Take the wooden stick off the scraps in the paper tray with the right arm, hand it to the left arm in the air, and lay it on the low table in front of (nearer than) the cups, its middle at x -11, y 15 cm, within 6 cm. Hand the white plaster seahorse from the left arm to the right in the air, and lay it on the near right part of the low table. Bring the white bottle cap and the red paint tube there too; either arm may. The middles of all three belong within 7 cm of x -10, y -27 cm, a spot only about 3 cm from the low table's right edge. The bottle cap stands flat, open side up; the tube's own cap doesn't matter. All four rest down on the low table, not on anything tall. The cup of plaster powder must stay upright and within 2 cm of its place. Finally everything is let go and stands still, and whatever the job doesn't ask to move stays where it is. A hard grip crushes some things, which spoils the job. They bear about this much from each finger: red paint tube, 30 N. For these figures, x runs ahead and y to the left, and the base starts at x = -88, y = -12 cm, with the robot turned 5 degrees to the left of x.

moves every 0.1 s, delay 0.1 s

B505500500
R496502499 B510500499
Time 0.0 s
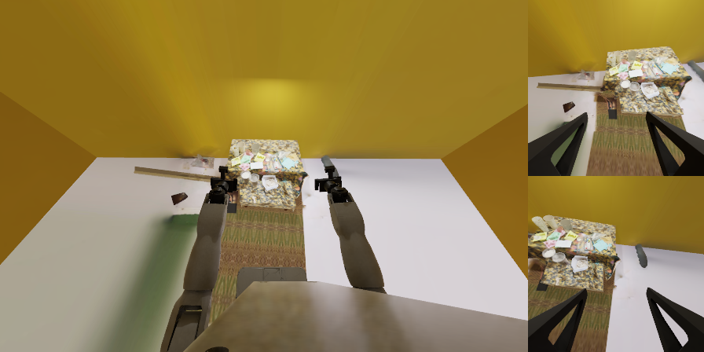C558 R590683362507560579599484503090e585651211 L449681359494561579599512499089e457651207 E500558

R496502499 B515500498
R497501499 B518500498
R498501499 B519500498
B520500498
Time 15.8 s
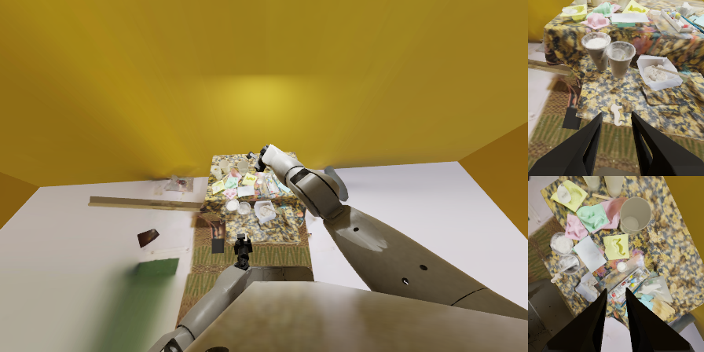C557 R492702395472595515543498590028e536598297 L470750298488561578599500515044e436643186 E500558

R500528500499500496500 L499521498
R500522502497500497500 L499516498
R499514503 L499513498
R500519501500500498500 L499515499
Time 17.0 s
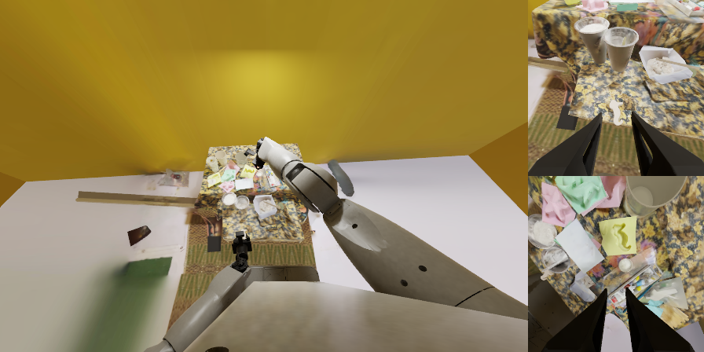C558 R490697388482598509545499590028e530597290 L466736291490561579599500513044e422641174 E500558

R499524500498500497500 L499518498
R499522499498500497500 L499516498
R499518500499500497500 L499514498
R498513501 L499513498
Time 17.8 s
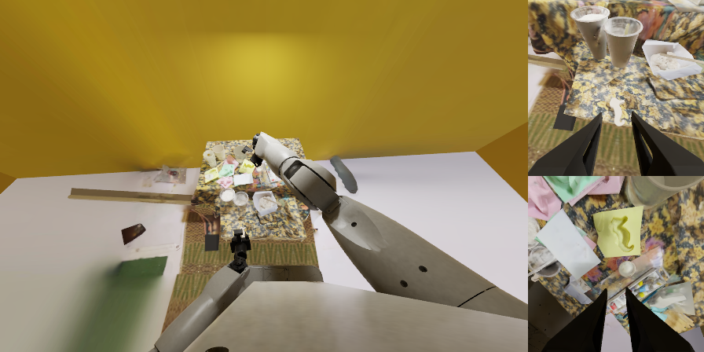C557 R490689393488599507543499590028e531592296 L467725296488561579599500515044e422637175 E500558

R502510501e496507502 L503508497
R504509499e493499501 L502506498
R500506497e494496501 L501504499
R498503497 L501502499
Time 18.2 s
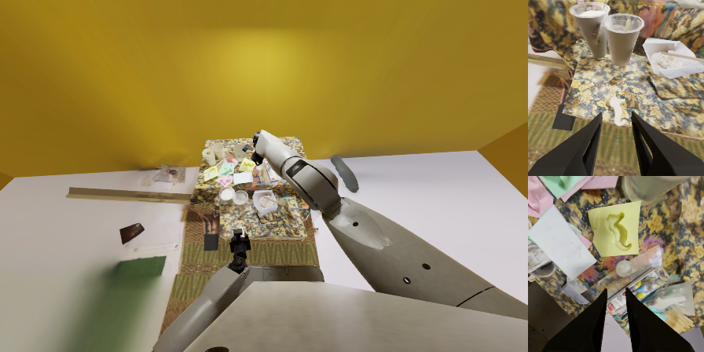C556 R493688395490599506545499589028e531593298 L468723298489561579599500514044e421636177 E500558

R496498500 L501502499
R496496502 L501502498
R499498502
hold
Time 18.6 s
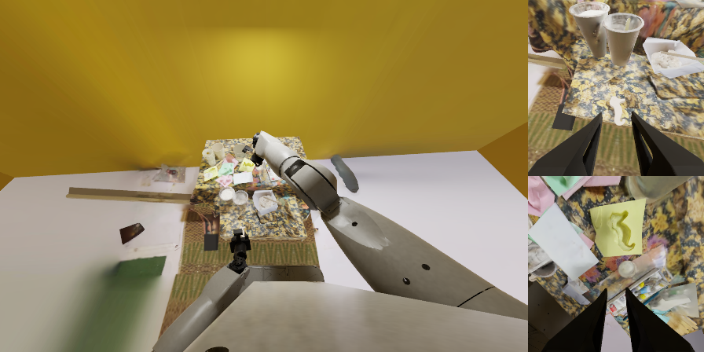C556 R491688395489599507544499590028e530592298 L468723298489561579599500513044e421636177 E500558

hold
hold
hold
hold
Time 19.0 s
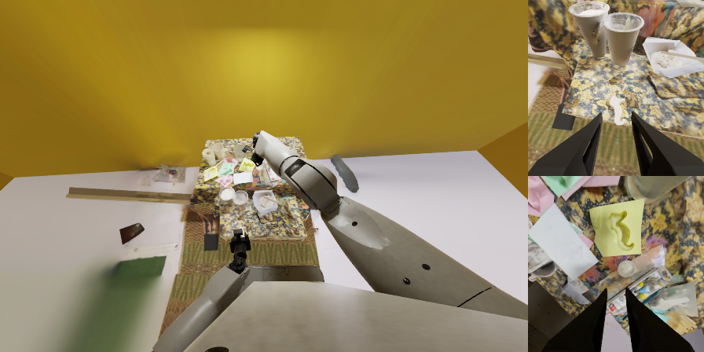C556 R492688395490599506545499590028e530592298 L468723298489561579599500513044e421636177 E500558

R498501500e499500500
R496504502502500502500e502505499
R494507504504501505500e508513497
R493511505505503508500e514521494
R493517502505504510500e518528491
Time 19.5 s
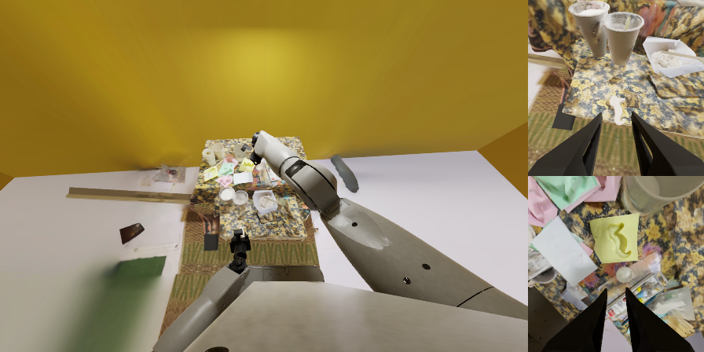C556 R488687397484598511545497589028e531594297 L468723298489561578599500513044e421636177 E500558

R501518505506506510500e522531489
R503517505507507511500e525536486
R502516502507508512500e527539482
R500513499507508512500e526538480
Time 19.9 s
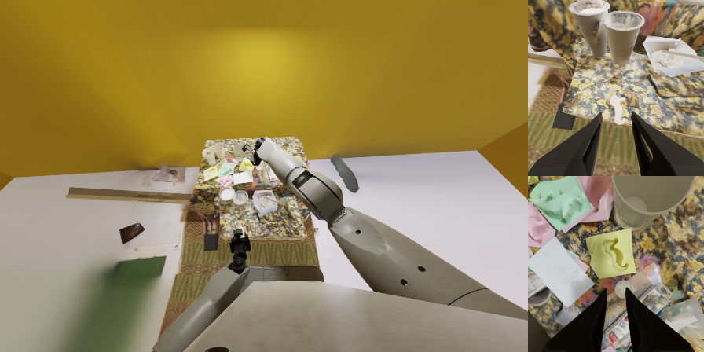C556 R485692401469592525555495584028e540606292 L468724298489561578599500513044e421636177 E500558

R503511497507508511500e526536479
R505508496506508511500e525533478
R508507496505509510500e524530479
R510506495504508508500e522526480
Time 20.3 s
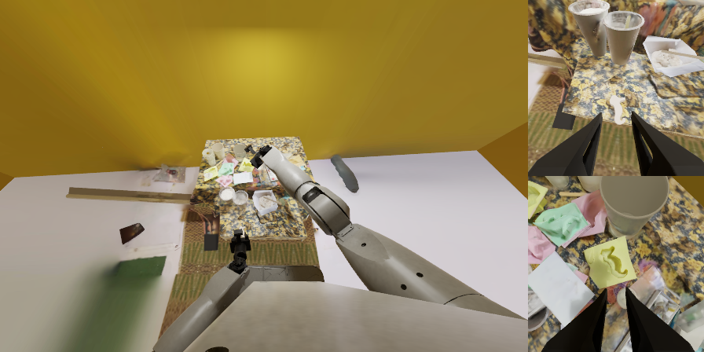C556 R485694401459583538564497576028e548618285 L468724298489561578599500513044e421636177 E500558

R509504495504506507500e519521482
R507503495503505505500e515517486
R506503496501503503500e510511491
R504503497e505506495
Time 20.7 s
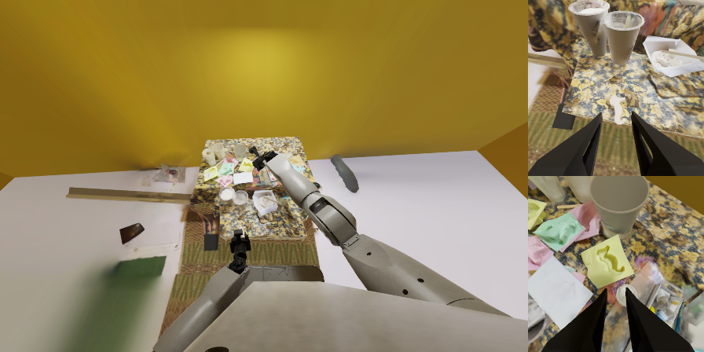C556 R487694399456578544570498572028e553623280 L468724298489561578599500513044e421636177 E500558

R502502498
hold
hold
hold
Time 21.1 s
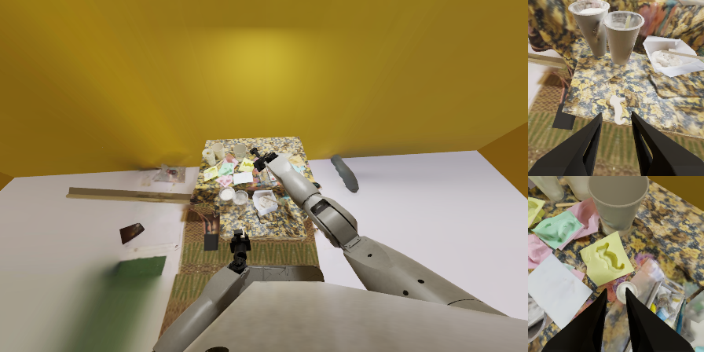C556 R488695399456578544570499571028e554624279 L468724298489561578599500513044e421636177 E500558

hold
R502508500 L501512502
R503514500 L502522502
R504516500 L503526502500500501500
R503513500 L503518504
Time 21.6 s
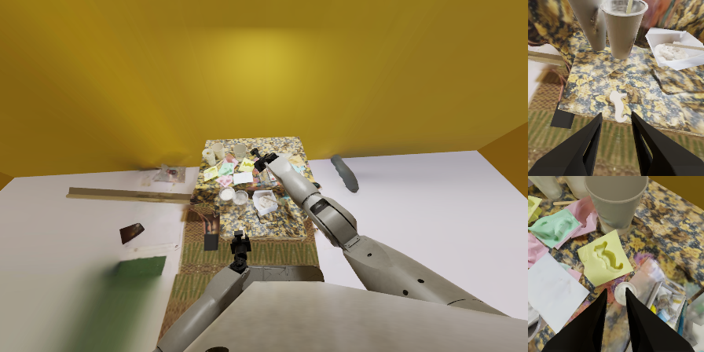C556 R489698399456578545570499571028e554624280 L468730297489562578599501513044e423638178 E500558

R501507501 L502509505
R498503501 L500508505
R497503501 L499508504
R498504501 L499509503
